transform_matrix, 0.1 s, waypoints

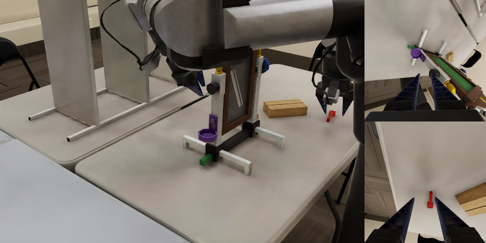R 213 -367 47, -6 -16 -99, 98 19 -9, 55. L 387 151 247, -1 -50 -86, 43 -78 45, 32. Camera -206 912 640, 58 -68 -45, -76 -65 0
right matrix: -0.204 0.977 -0.065 0.213 0.969 0.192 -0.157 -0.367 -0.140 -0.095 -0.986 0.047; gripper: 0.055
left matrix: 0.901 0.433 -0.014 0.387 0.368 -0.782 -0.503 0.151 -0.228 0.448 -0.864 0.247; gripper: 0.032

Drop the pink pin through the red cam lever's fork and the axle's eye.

right matrix: -0.163 0.986 0.027 0.229 0.965 0.165 -0.205 -0.374 -0.207 -0.007 -0.978 0.051; gripper: 0.056
left matrix: 0.901 0.433 -0.013 0.387 0.368 -0.783 -0.502 0.150 -0.227 0.448 -0.865 0.247
